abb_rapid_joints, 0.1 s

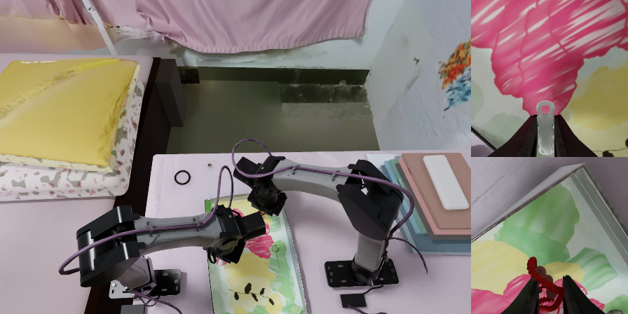R joints 52 109 71 -55 0 84, 199 -53 45, -3 -3 -100, -53 -84 4, 17. L joints -73 91 52 -54 0 -48, 72 82 51, -2 5 -100, -42 -91 -4, 12. Camera -107 43 912, 50 -1 -86, -4 -100 -2
T_ROB_R: MoveAbsJ [51.9,108.6,71.2,-55.0,-0.4,84.3], vmax, fine, tool0;
T_ROB_R: g_MoveTo 16.9;
T_ROB_L: MoveAbsJ [-72.6,91.0,51.6,-53.6,0.3,-47.6], vmax, fine, tool0;
T_ROB_L: g_MoveTo 11.9;

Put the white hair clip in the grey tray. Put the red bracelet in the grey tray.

T_ROB_R: MoveAbsJ [51.8,111.0,68.4,-48.1,-0.3,86.8], vmax, fine, tool0;
T_ROB_R: g_MoveTo 12.2;
T_ROB_L: MoveAbsJ [-73.7,94.6,48.6,-44.5,0.3,-63.3], vmax, fine, tool0;
T_ROB_L: g_MoveTo 7.5;
